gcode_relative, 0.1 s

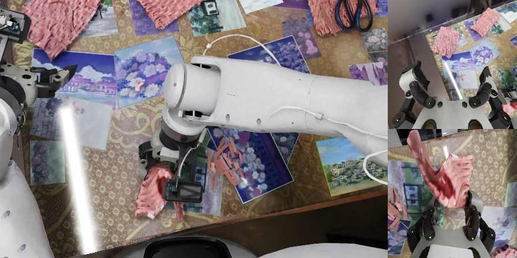R 272 139 22, -45 21 -87, 9 98 20, 63. L 450 351 188, 76 -20 -61, -25 -97 1, 121. Camera 160 210 864, 23 -17 -96, -5 -98 17

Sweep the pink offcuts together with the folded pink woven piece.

T1 G91 G1 X-0.3 Y-5.9 Z-0.2 A-0.6 B-0.2 C3.9 S56.2
